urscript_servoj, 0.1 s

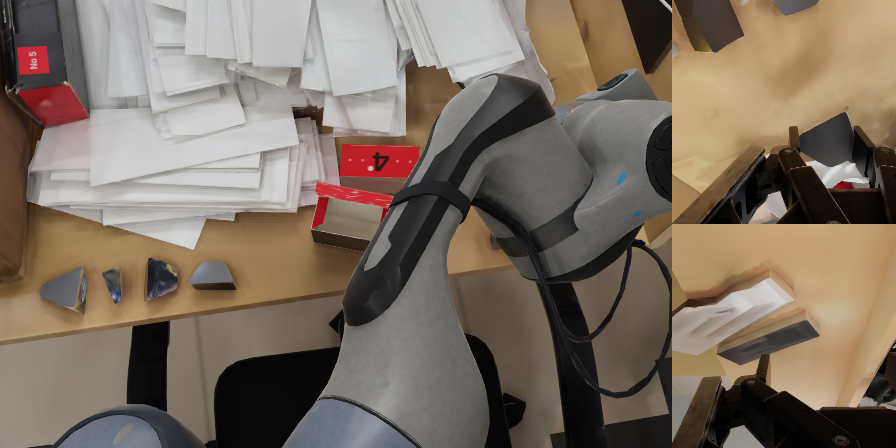R joints -2 -64 -8 -159 -5 127 -6, 353 -506 403, 51 -1 -86, -1 100 -2, 87. L joints 72 -75 -118 -71 -35 122 -43, 352 -227 51, 47 14 -87, 20 94 26, 43. Camera 6 -11 861, 32 0 -95, -13 -99 -5
servoj([-0.0275, -1.1102, -0.1429, -2.7704, -0.0843, 2.2084, -0.1129]) # right
rq_move(2) # right
servoj([1.2573, -1.3152, -2.0531, -1.2428, -0.6139, 2.1272, -0.7492]) # left
rq_move(131) # left

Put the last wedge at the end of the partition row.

rq_move(0) # right
servoj([1.2695, -1.1879, -2.1306, -1.3351, -0.6364, 2.1185, -0.4698]) # left
rq_move(249) # left
